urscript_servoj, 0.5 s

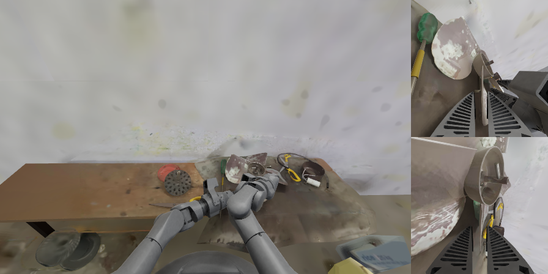R joints -48 7 -20 -82 -103 -62 37, 573 -322 47, 60 -60 -52, 46 -27 85, 29. L joints 45 2 21 -70 -46 26 -26, 534 -169 37, 53 -82 -23, -33 -45 83, 25. Base. Camera 43 25 690, 81 -1 -58, 0 -100 1
servoj([-0.8293, 0.1162, -0.3495, -1.4330, -1.8057, -1.0746, 0.6481]) # right
rq_move(193) # right
servoj([0.7891, 0.0428, 0.3692, -1.2137, -0.8057, 0.4576, -0.4567]) # left
rq_move(201) # left
set_base([0.000, 0.000, 0.0000])

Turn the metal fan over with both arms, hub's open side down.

servoj([-0.8258, 0.1162, -0.3468, -1.4329, -1.7932, -1.0724, 0.6335]) # right
rq_move(255) # right
servoj([0.7903, 0.0391, 0.3698, -1.2149, -0.8019, 0.4483, -0.4602]) # left
rq_move(255) # left
set_base([0.000, 0.000, -0.0001])
